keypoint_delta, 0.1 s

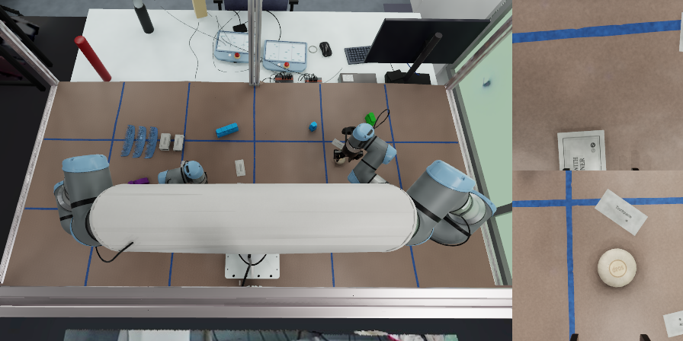R 459 1424 589, 0 100 0, 100 0 -4, 58. L -256 1535 459, 0 100 0, 11 0 99, 58. Camera 1564, 1 94 35, 100 -1 0

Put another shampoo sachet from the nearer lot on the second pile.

R500500500505500500496500500 L507511483496500496506501505
